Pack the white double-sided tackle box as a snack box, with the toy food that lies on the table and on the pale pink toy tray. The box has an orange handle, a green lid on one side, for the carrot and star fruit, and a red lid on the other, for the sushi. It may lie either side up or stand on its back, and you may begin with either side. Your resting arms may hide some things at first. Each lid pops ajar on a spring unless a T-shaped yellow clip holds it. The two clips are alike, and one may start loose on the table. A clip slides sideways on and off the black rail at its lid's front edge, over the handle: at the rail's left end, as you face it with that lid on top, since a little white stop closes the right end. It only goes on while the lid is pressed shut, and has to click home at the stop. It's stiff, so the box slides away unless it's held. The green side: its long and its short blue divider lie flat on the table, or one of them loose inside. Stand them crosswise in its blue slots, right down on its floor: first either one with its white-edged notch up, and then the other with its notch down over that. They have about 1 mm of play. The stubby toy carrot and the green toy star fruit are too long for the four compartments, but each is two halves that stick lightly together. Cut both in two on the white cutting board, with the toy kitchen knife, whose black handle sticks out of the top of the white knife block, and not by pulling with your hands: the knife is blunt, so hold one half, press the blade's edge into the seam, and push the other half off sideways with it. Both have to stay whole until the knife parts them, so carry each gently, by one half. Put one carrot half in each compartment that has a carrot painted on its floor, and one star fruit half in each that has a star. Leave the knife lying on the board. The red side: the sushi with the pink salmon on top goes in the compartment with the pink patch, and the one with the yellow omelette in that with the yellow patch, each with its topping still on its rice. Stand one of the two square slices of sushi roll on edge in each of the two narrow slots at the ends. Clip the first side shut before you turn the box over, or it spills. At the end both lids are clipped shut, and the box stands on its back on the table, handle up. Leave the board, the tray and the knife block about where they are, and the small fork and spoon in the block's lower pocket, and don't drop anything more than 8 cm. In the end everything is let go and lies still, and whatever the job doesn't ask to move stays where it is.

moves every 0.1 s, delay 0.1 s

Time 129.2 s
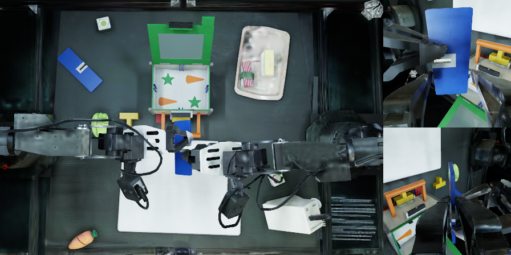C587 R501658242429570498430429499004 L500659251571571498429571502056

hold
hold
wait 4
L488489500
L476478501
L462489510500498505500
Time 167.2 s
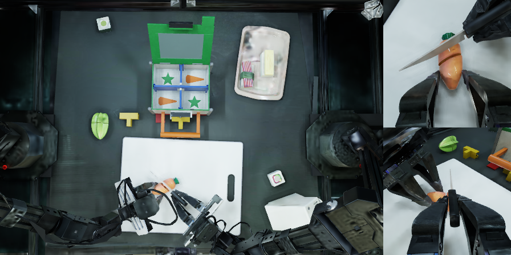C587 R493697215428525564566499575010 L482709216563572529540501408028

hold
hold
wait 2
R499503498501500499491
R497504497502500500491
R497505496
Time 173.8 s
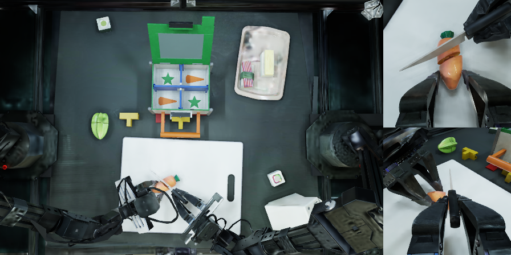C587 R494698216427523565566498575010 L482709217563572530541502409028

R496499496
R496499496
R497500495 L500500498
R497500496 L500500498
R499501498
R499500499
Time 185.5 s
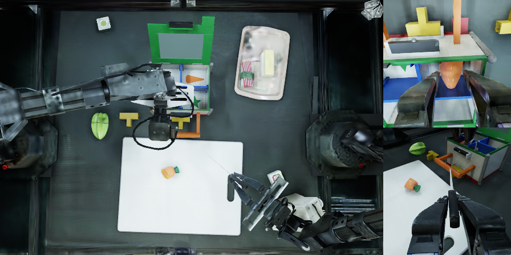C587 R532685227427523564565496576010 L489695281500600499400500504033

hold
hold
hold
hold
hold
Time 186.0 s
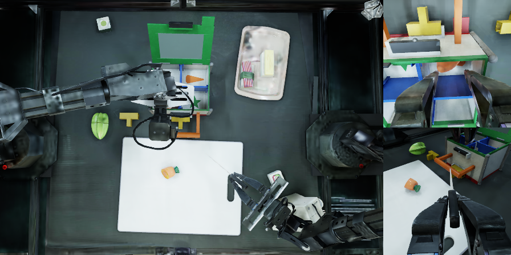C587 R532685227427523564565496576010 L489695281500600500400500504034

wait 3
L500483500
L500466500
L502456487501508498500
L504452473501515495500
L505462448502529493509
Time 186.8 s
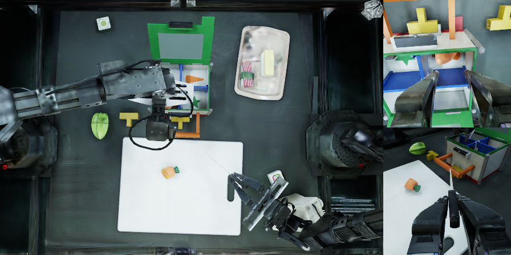C587 R532685227427523564565496576010 L488688279498600499400499508034

L507472430502538491509
L504491423501542494510
L502506425501542497505
L501524431501540501506
L500535434501539503500
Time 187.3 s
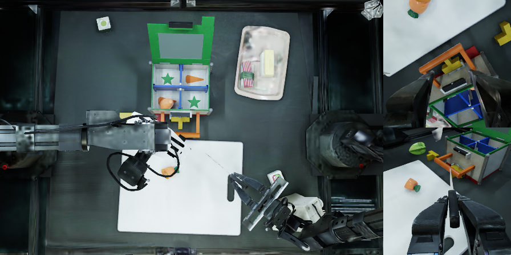C587 R532685227427523564565496576010 L490682250505600500422504562047

L499543440501536505506
L499542446501532505500
L499527467501519503500
L499512484500508501500
L500503496
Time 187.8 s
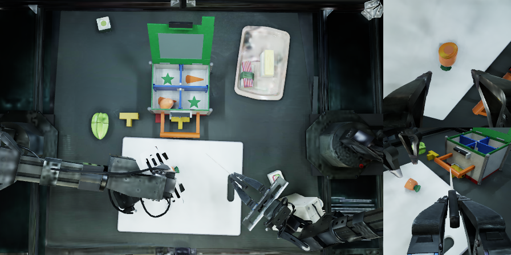C587 R532685227427523564565496576010 L489697228500600500457500590053

L499502499
hold
L499502499
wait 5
L500512501500506500500
L500525501500512500500
L500529501500509500500
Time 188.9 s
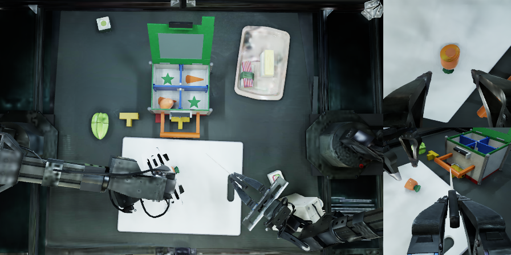C587 R532685227427523564565496576010 L489700228500600500462500593053

L500526501500503500500
L500519502
L500514502
L500509502
L501504502
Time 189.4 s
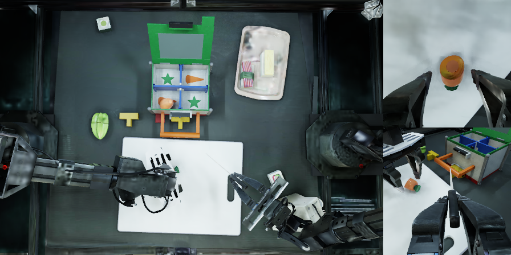C587 R532685227427523564565496576010 L489709227500600500468500595053

L501501502
L500501503
L500500502
L500499502
L501499502500500500466
L500500502500500500466
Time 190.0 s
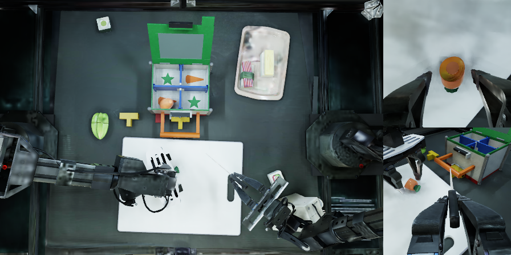C587 R532685227427523564565496576010 L489710227500600500468500595048

L501499502500500500478
L500499500500500500489
L500500500500500500489
L500499500500500500489
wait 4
L500486501
L500472502
L507456517500490498490
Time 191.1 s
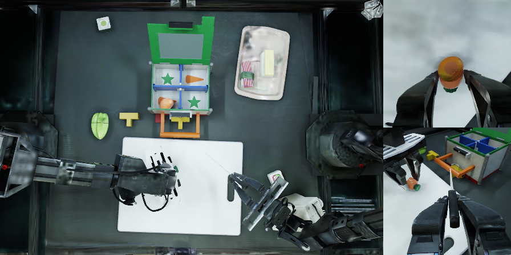C587 R532685227427523564565496576010 L488709228498600500467499594032

L513447532499481496490
L518444548499473495490
L519445554499469495490
L520448556499468495490
L521451556499468496490
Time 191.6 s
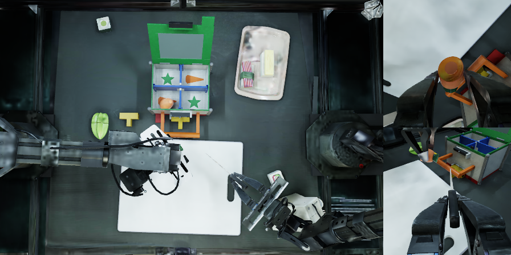C587 R532685227427523564565496576010 L494689245501600500438500579031

L521460559499468497490
L521470561499468499490
L520486564499467501490
L520495567499467502490
L521503567499468502490
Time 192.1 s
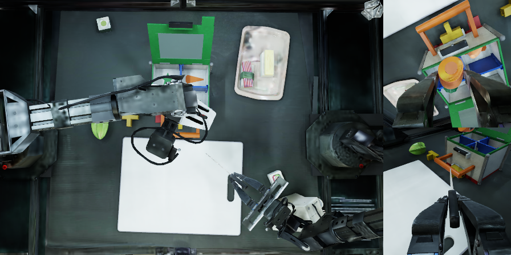C587 R532685227427523564565496576010 L502676272502600500408502539031

L521507566499470501490
L516513546500479500490
L510516527500488499490
L507510509500495499490
L507502500
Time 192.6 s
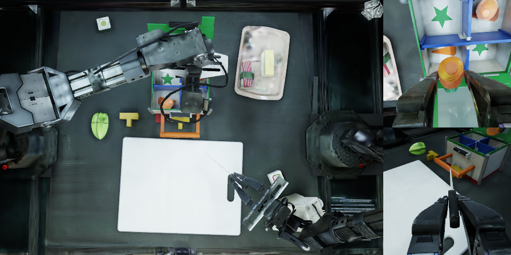C587 R532685227427523564565496576010 L507683295498600499400498505032

L505496499
L505495498
L504496498
L504496498
L503496498
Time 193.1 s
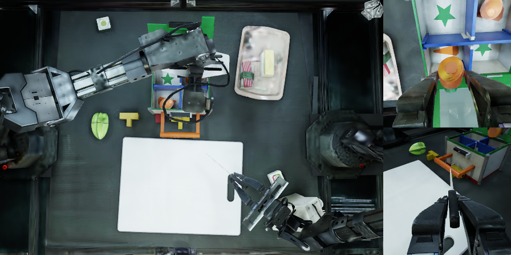C587 R532685227427523564565496576010 L508683295499600500400499504032

L502498499
hold
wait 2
L501507499
L500516499
L499524498
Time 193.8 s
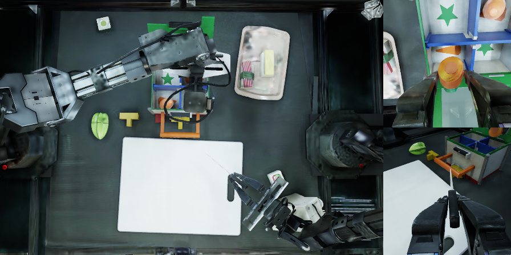C587 R532685227427523564565496576010 L509683295500600500400500504032

L498527498
L498525499
L498522499
L498514499
L497508500
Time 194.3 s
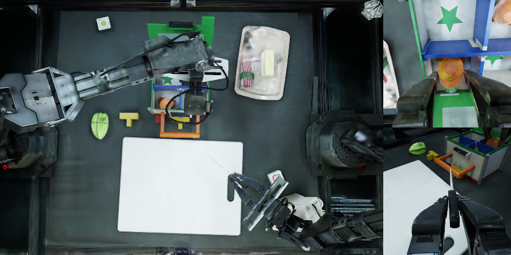C587 R532685227427523564565496576010 L509692295501600500400501504032

L497506499
L497505499
L497505499
L497505499
L498504499
L498503499
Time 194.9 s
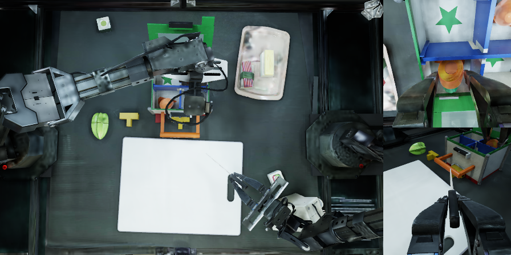C587 R532685227427523564565496576010 L509694295500600500400500504032

hold
hold
hold
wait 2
L500499500500501499514
L500500500500500500507
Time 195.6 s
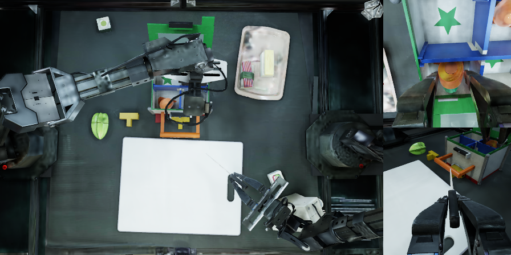C587 R532685227427523564565496576010 L509694295500600499400500504033

hold
L500497500
L501498500
L501498501
L501498500
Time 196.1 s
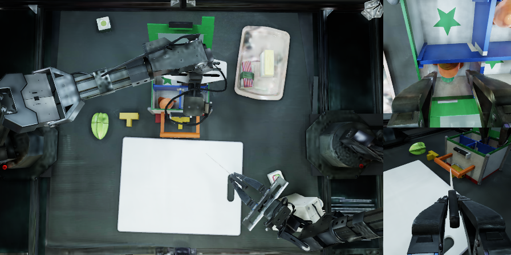C587 R532685227427523564565496576010 L509695295499600499400499504038

L501498500
L501498501
L501498501
hold
L501482500
L500466500
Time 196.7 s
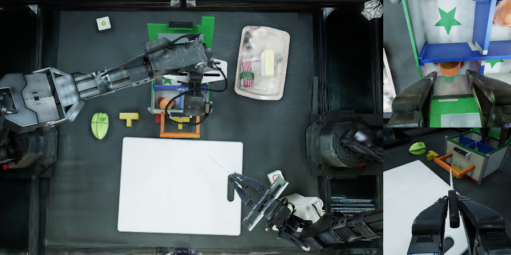C587 R532685227427523564565496576010 L509693295500600500400500504038

L486454495497503499500
L474450491494506498500
L453456486490508499508
L436470484486508501508
L424486482484507502510
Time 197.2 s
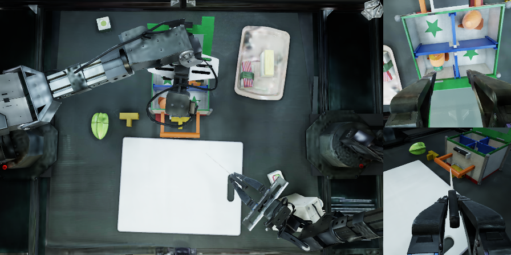C587 R532685227427523564565496576010 L499676290500600492401501513043

L421494480483505502506
L420502478483503501508
L421506477483501500505
L426514478482498500506
L430520478481495500500
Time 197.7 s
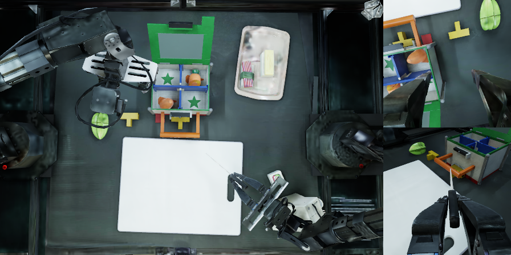C587 R532685227427523564565496576010 L466673282498595469402505519055

L440536479477493503505
L447547481473492506500
L459554483471490509500
L467556485470489510500
L480538489480493507500
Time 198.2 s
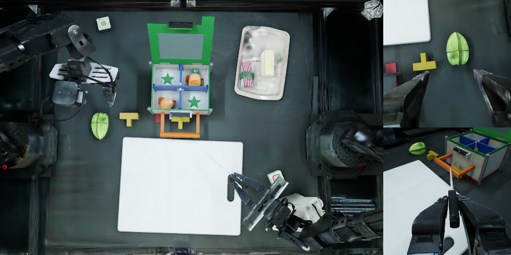C587 R532685227427523564565496576010 L443689275499579439400504508061

L489520492489496504500
L495508493494499502500
L495506494496499502500
L495505494496500502500
L495505494496500502500
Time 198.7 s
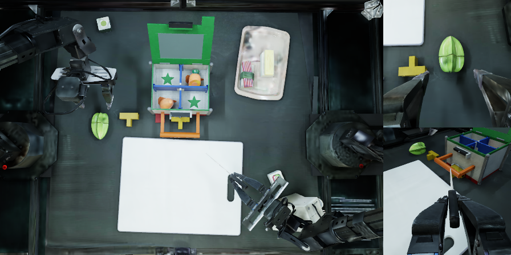C587 R532685227427523564565496576010 L441695274499572431400502503061

L497504496497500501500
L497502498
L498501499
hold
hold
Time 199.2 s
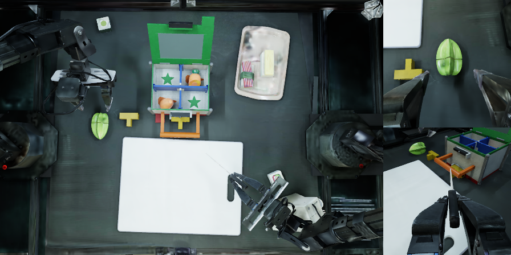C587 R532685227427523564565496576010 L440696273498570429400500503061

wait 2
L500514498
L501528497
L500532491
L500529485
L501521484
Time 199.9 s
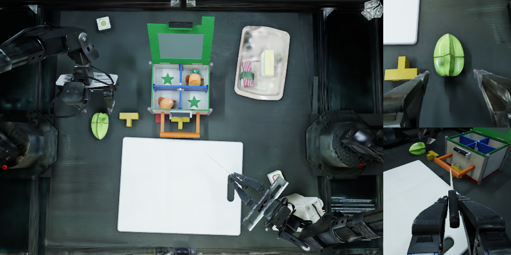C587 R532685227427523564565496576010 L439704271499570428400501502061

L501515485
L501508491
L500504495
L500502498
hold
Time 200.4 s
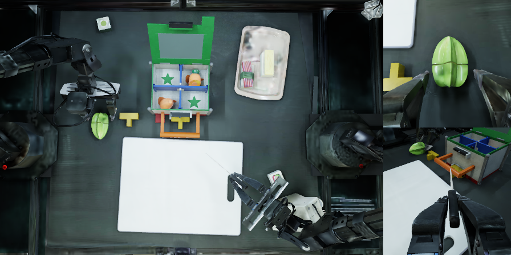C587 R532685227427523564565496576010 L439709267499570428400501502061

hold
hold
L501500499501501500471
L500501499500501501471
L500500500500501501482
L500500500500500500487
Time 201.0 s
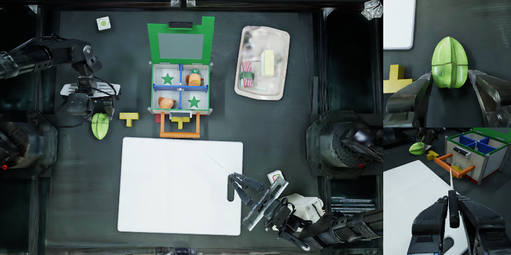C587 R532685227427523564565496576010 L439709267498570428400501503046

L500500501501500500487
L500500501500500500487
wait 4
L501485500
L502471498501499500490
L515468483505493496490
L528473468508487493490
R508489502491493495491 L537480453507483491490
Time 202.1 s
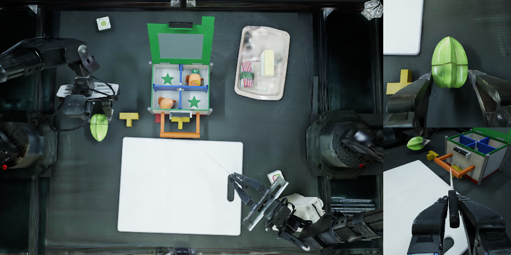C587 R532685227427523564565496576010 L442702264502572431400501498045

R517476504483486490491 L540485447505481490490
R526466505475477491491 L542489447502481491490
R530463505472472494491 L543492447500480493490
R526465503475471500491 L542496447497480497490
R520468502480471503491 L541498446495479499490
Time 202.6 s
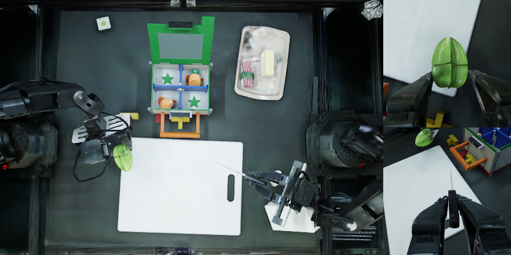C587 R541672227416545529540516590010 L460697241528575440405513472045

R503473496490473504491 L541502447493478501490
R489475492498476505491 L540507447492478504490
R465485482506475503491 L541509450492478505490
R446493474510473501491 L543508451493477504490
R433507471510471501491 L532514467495483502490
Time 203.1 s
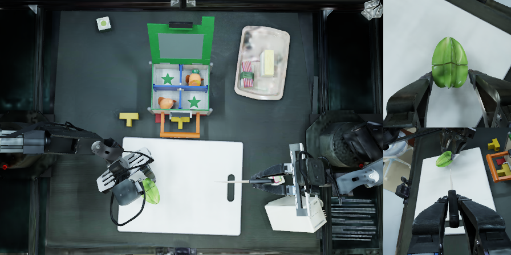C587 R537663225411544490500521598010 L476700217542571444418503443045

R429517471508469503491 L521518480497489500490
R431530474505468507491 L513517495498493500490
R433535477501470511491 L510513500499496499490
R435535481496474517491 L506506500
R438535484494477521491 L505501501
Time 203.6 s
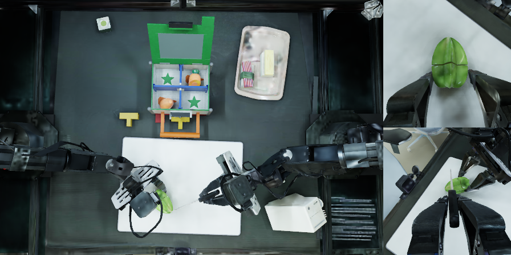C587 R508676214421542455452504588010 L481708209547570446426499433045

R454530492493485518491 L504500503
R468525500494492512491 L503500502
R479521506495498507491 L503500502
R485518508497500504491 L503500502
R490508507497501503491 L503500502
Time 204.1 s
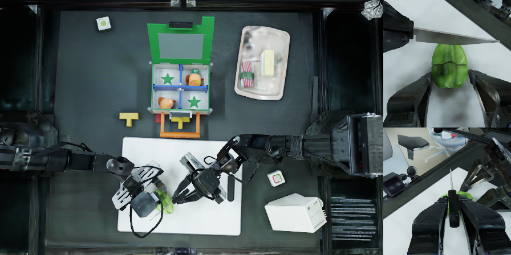C587 R493694211426526438435498576010 L482708209548569446426499433045

R493499506498502503491 L503500502
R494493504498501503491 L503500502
R494492504498501502491 L502501502
R495492503498501502491 L503500502
R495492503498502502491 L503500502
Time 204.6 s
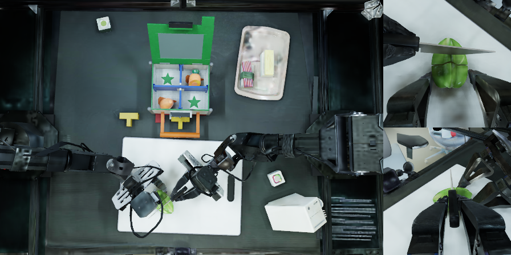C587 R492695212426526438435497576010 L482708209548569446426499433045

R497495503 L503501502
R497495501 L502501502
R498497501 L503501503
R499498501 L503501502
L502500502
